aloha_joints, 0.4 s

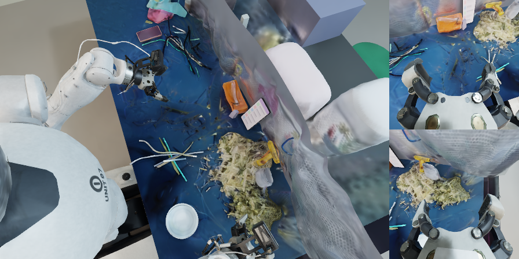R joints -89 -74 91 -126 -74 1 63, 458 -251 209, 81 11 -58, 14 -99 1, 120. L joints 108 -79 -122 -133 51 -29 -61, 361 346 234, 79 -22 -58, -27 -96 0, 120. Camera 298 -113 943, 13 33 -94, 93 -36 0
[1.892, -1.382, -2.121, -2.322, 0.898, -0.504, -1.069, 1.00, -1.561, -1.286, 1.591, -2.196, -1.290, 0.015, 1.093, 1.00]

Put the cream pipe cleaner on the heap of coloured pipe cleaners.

[1.832, -1.353, -1.964, -2.338, 0.977, -0.402, -1.224, 0.69, -1.561, -1.286, 1.591, -2.196, -1.290, 0.015, 1.093, 1.00]
